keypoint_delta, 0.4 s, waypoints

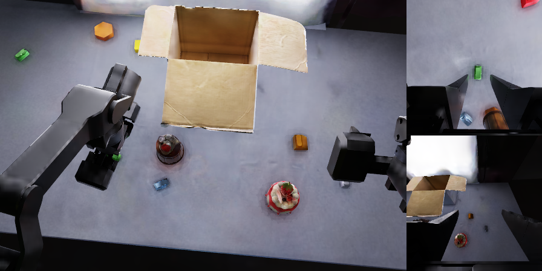R 262 461 182, 6 63 78, 100 2 -9, 85. L -199 703 243, -20 98 7, 30 0 95, 42. Camera 747, 0 93 37, 100 0 0

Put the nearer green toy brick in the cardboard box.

R500500500496500500505500500 L494525501504501503500500495
